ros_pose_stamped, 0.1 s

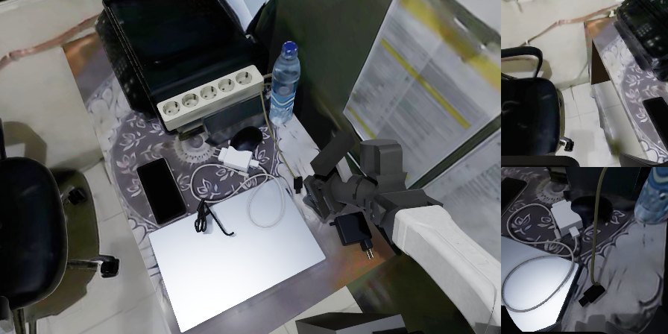R 340 -267 52, 57 46 -68, 57 -82 -8, 51. L 338 311 240, 78 2 -63, 2 -100 -1, 74. Camera 143 -79 699, 41 -9 -91, -22 -98 0
right_pose: {position: {x: 0.3405, y: -0.2669, z: 0.0515}, orientation: {x: -0.879, y: -0.259, z: -0.371, w: 0.152}}
right_gripper: {position: 0.0508}
left_pose: {position: {x: 0.3376, y: 0.3110, z: 0.2400}, orientation: {x: -0.902, y: -0.006, z: -0.433, w: 0.007}}
left_gripper: {position: 0.0740}

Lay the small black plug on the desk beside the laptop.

right_pose: {position: {x: 0.3415, y: -0.2762, z: 0.0945}, orientation: {x: -0.860, y: -0.276, z: -0.407, w: 0.139}}
left_pose: {position: {x: 0.3376, y: 0.3110, z: 0.2399}, orientation: {x: -0.902, y: -0.005, z: -0.432, w: 0.007}}
